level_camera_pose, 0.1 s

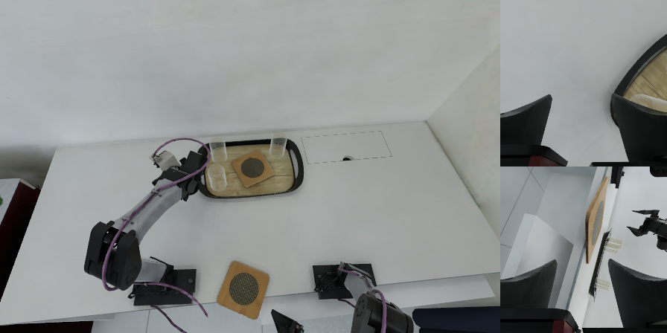R 99 948 -9, -85 32 42, -29 -95 13, 74. L -255 827 405, -54 69 48, 68 1 73, 87. Camera 962, 1 86 51, 100 -1 0
R525737248415532542471405513074 L436707351446569548568501573087

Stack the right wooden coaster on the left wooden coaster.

L435705352445568548567501575087
